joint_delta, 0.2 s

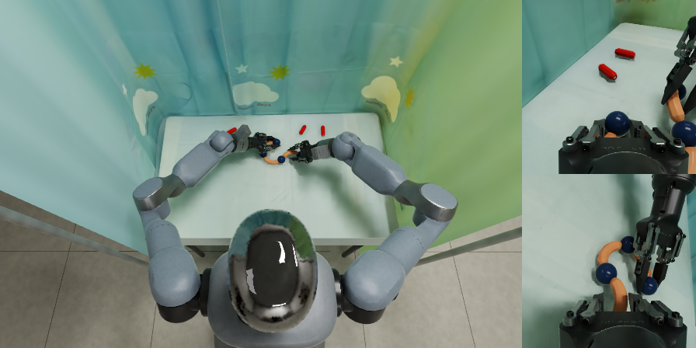R joints 4 44 -56 78 10 9 -36, 576 -90 35, 28 62 -73, 83 24 51, 33. L joints 2 -63 50 -57 -48 10 33, 645 -38 15, 33 -75 -57, -92 -40 0, 34. Camera -33 7 1215, 40 2 -92, 1 -100 -2

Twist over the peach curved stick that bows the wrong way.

R536545501431557480386501 L500500500500500500500466
